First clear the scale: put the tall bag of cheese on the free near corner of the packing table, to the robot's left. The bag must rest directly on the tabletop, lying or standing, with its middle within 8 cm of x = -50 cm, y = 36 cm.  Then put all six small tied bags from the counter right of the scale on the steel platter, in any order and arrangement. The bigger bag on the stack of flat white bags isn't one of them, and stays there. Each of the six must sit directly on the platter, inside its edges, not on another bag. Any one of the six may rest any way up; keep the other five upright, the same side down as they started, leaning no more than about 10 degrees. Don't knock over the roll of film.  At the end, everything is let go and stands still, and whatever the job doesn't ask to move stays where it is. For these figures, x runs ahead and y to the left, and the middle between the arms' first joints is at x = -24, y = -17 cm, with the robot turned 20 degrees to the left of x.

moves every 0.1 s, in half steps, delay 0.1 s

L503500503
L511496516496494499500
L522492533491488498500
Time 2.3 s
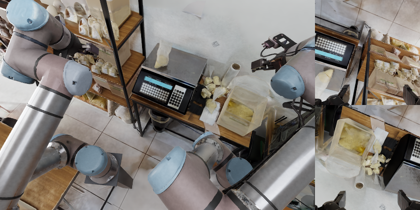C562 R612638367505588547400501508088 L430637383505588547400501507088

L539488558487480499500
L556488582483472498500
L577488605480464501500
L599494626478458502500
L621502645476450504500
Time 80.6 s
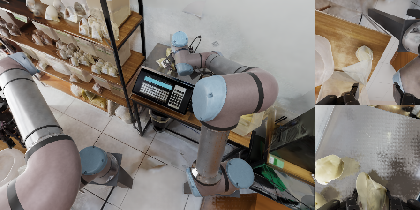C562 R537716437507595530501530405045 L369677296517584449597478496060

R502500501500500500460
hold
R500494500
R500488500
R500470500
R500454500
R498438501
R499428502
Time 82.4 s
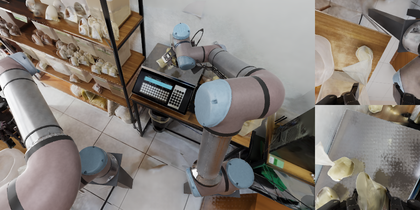C562 R537705437507595530501530405044 L369677296517584449597478496060

R500504500
R500506500
R499506498
R499506498
R499504498
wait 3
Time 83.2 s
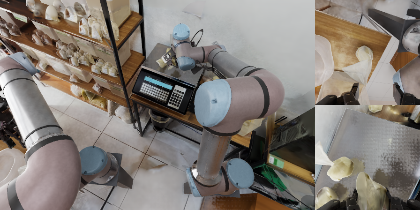C562 R537706437507595530501530405044 L369677296517584449597478496060

hold
R501500502498498501490
R499504504492496500490
R498510509483490498490
R498516515474482497490
R498522517464476497490
R498524515456470498490
R499524511448464500490
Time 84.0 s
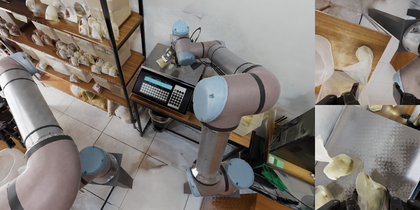C562 R537708438507598520507520402044 L369677296517584449597478496060

R499522504443460503490
R499516498438458507490
R502510491436458509490
R502502485437460513490
R502496479440464515490
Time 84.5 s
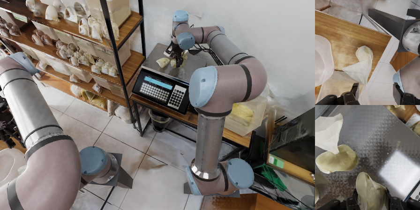C562 R536712439504600491528490404044 L369677296517584449597478496060

R502490477445468517490
R501486475453472517490
R502486477461478515490
R502488483472484512490
R501490489481490507490
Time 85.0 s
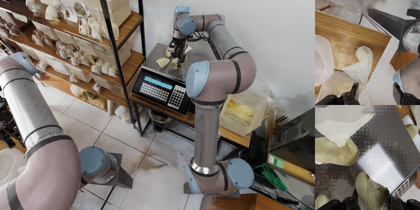C562 R537710435500593464544468416044 L369677296517584449597478496060

R501494496491494505490
R502496499
hold
hold
hold
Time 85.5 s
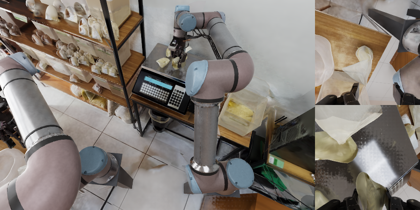C562 R537710434499591459548464420044 L369677296517584449597478496060

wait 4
R500510500
R500522500498502501490
R500526500
R502530499
R502522499498502501520
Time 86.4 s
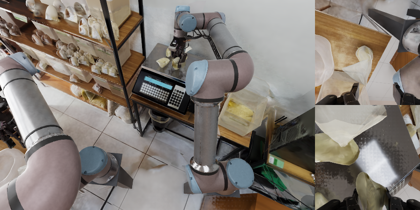C562 R537711434499591459548465420044 L369677296517584449597478496060

R501516498500500500520
R499510498500500500520
R499506498500500500520
R499504498500500500520
R499502498500500500507
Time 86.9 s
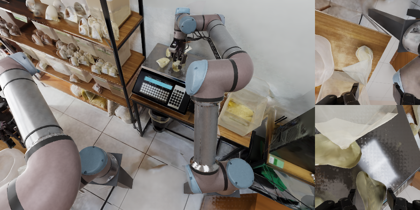C562 R537713435498591459548465420060 L369677296517584449597478496060

R501486502
R500470506
R510432514499496498500
R519398524499492498500
R558384515501478496500
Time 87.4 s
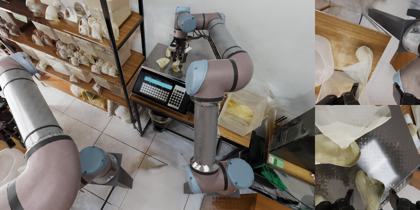C562 R537710435499591459548464420063 L369677296517584449597478496060

R593380506502464493500
R623382495504452491500
R642378488507444488500
R613406490506454490500
R619410486506452490500
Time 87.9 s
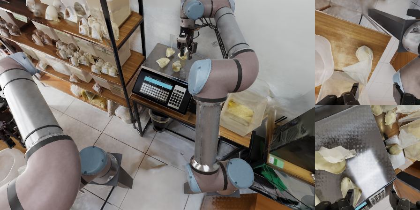C562 R551693436509591461561463429063 L369677296517584449597478496060

R624410483504450491500
R638402481505446488500
R650394480505442488500
R618418484504454491500
R620416484504452491500
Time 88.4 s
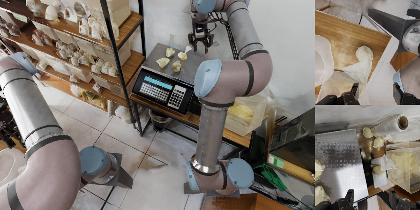C562 R570680434524592468576462447063 L369677296517584449597478496060

R624412484505450488500
R638404483505446488460
R648394480507440488460
R618416484506454490460
R582442488502468493490
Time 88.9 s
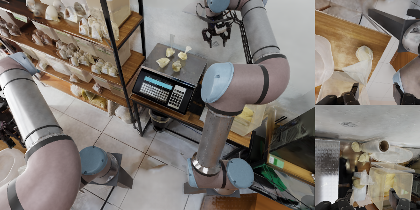C562 R589666431536591478585458468060 L369677296517584449597478496060

R547466491501482496460
R524482496501492498460
R512490497499496498473
R506492498499498498476
R502494499500500500480
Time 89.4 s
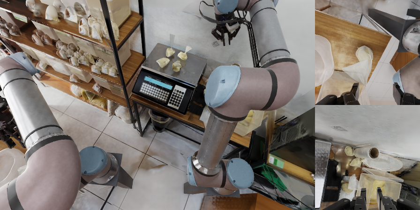C562 R597661430540590483587457477015 L369677296517584449597478496060

R500496500500500500490
hold
hold
hold
hold
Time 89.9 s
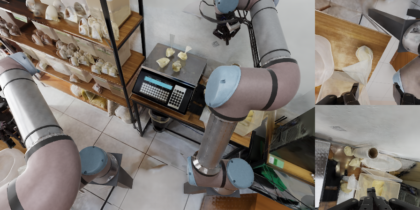C562 R598660430541590483587456477000 L369677296517584449597478496060

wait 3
R502510501
R508526508500498500500
R519550518502494499500
R530582527502490499500
R544614533502488499500
R558642536501484498500
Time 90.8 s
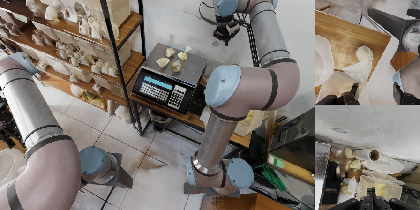C562 R599665432541590485588457478000 L369677296517584449597478496060

R567664533501482498500
R573682525501480498500
R579694516501478498500
R581700501501478496500
R581700486501478496500
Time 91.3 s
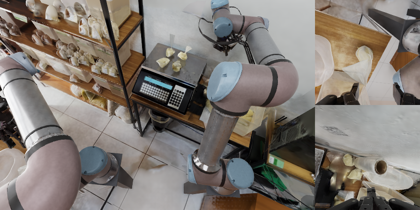C562 R609689437543590490589456486000 L369677296517584449597478496060

R577692472500478494500
R572680460500478494500
R565664451500480494500
R557644445500482494500
R549622443500484494500
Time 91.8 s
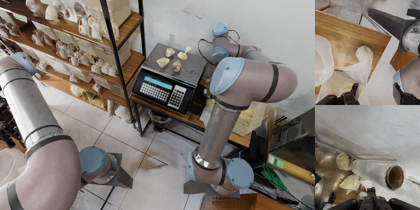C562 R620717434546589496589454495000 L369677296517584449597478496060

R538596448498486494500
R528570459499490496500
R519546472499494498500
R512528482
R508516490
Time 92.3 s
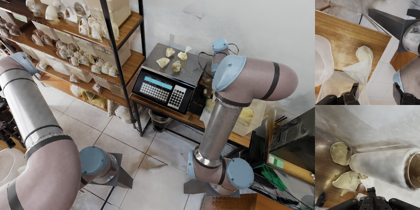C562 R625730427548588499588452501000 L369677296517584449597478496060

R504508493
R503506495
R501504496
hold
hold
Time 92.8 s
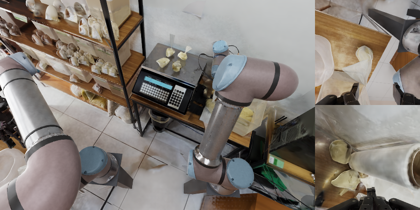C562 R626732426548588500588452501000 L369677296517584449597478496060

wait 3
R501510502
R501522502
R501534502
R501532502
R500536500
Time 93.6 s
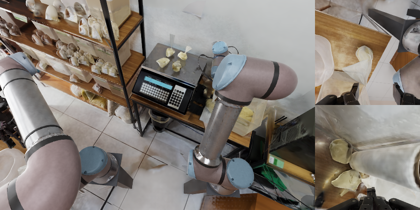C562 R626734426548588499588452501000 L369677296517584449597478496060

R500540500
R500542500
R500536500
R500538500
R500540500
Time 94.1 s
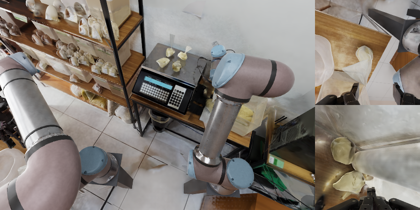C562 R626740426548588499588452501000 L369677296517584449597478496060

R500540500
R500540500
R502540501
R502536501
R502534501
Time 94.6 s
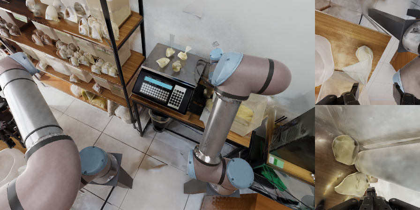C562 R626746426548588499588452501000 L369677296517584449597478496060

R502532501
R502530501
R502522501
R502520501
R502518501
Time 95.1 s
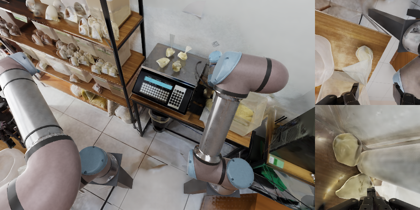C562 R626750426548588499588452501000 L369677296517584449597478496060

R502518501
R502518501
R502516501
R502514501
R502514501
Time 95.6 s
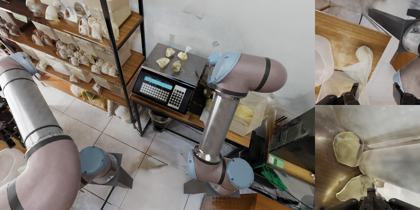C562 R626753426548588499588452501000 L369677296517584449597478496060

R501512502
R501512502
R501510502
R501510502
R501508502
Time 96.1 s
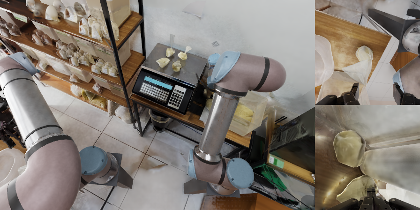C562 R626755426548588499588452501000 L369677296517584449597478496060

R502508501
R502508501
R502508501
R502508501
R501508502
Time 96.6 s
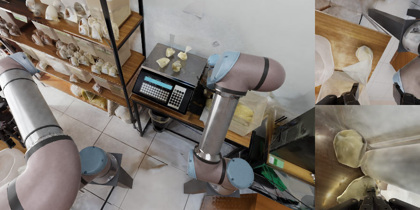C562 R626756426548588499588452501000 L369677296517584449597478496060

R501508502
R501506502
R501506502
R501504502
hold
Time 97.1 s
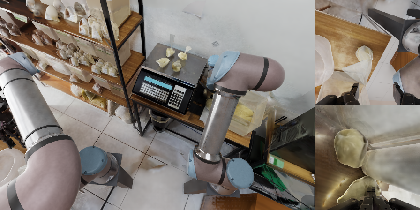C562 R626758426548588499588452501000 L369677296517584449597478496060

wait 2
R501502502
R503502503499500498500
R503502503
R503502503
R488502503500510506500
R474502505500520516500
R474502505500520516500
R467502507502526522500
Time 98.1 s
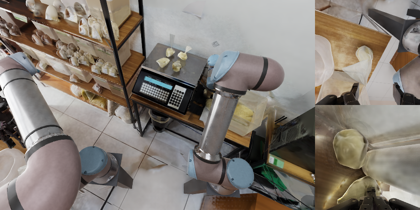C562 R626759427546589497589453499000 L369677296517584449597478496060

R463500508503530524500
R469500507503526520500
R465500508504528524500
R461500509505532526500
R467500509504526522500
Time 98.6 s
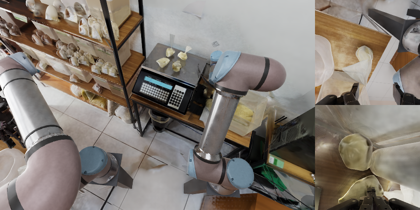C562 R621759428536593493592464486000 L369677296517584449597478496060

R463500510504528522500
R460500511506530523500
R465500510505524519500
R462500513506526521500
R460500513508528523500
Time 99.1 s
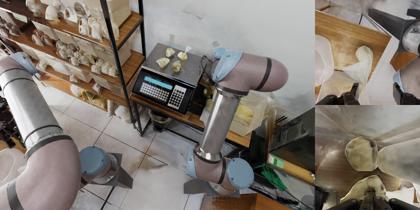C562 R616759429524597491592475471000 L369677296517584449597478496060

R464500512507524519500
R464500512507524519500
R464500514507524519500
R464500514507524519500
R472498512506518515500
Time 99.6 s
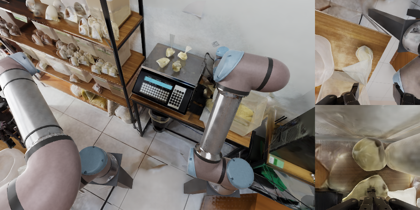C562 R611759431513599492590485459000 L369677296517584449597478496060

R472498512506516513500
R474498511505516511500
R476498511507516511500
R477498513507516511500
R478498512507514511500
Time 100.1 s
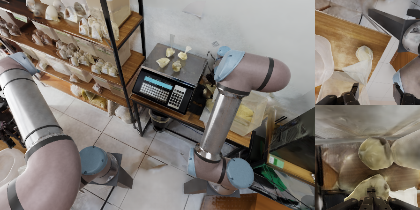C562 R606759432505600494586493450000 L369677296517584449597478496060

R484490509504510507500
R489482505504506505500
R495468504
R499458502
R501462502
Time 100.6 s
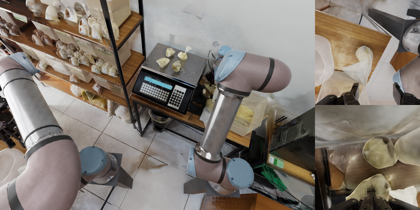C562 R604757433501600496584497446000 L369677296517584449597478496060

R501472502
R501484502
R501492504
R500500500
hold
